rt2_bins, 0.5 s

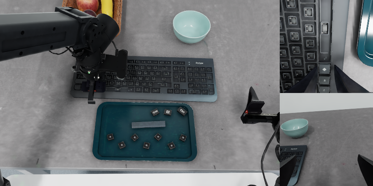R 239 -304 127, 97 0 -24, -2 -100 -7, 88. L 319 124 28, 5 1 -100, -100 3 -5, 21. Camera -33 5 623, 48 0 -87, -1 -100 0

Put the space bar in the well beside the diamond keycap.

0 128 128 128 128 128 128 0 96 88 149 127 131 133 188
